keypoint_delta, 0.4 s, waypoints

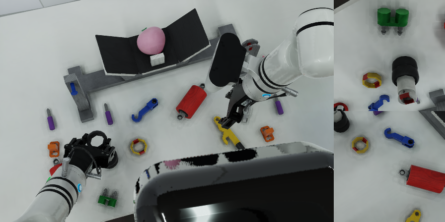R 127 801 325, -24 97 8, 30 0 95, 54. L -144 812 253, 16 70 69, -97 0 23, 42. Camera 922, 0 93 37, 100 0 0

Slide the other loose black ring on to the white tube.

R500500500499500496501500505 L508508492540500490459500509
